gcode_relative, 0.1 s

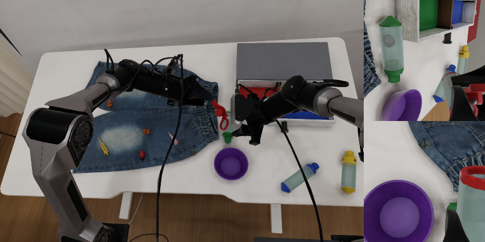R 312 -36 132, -1 58 -81, 100 -1 -2, 35. L 378 55 185, -1 -81 -58, 2 -58 81, 33. Camera 1 1 856, 41 15 -90, 5 -99 -14

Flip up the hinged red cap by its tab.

T1 G91 G1 X0.0 Y0.0 Z0.0 A0.0 B0.0 C0.0 S0.0
T2 G91 G1 X0.0 Y0.0 Z0.0 A0.0 B0.0 C0.0 S34.1
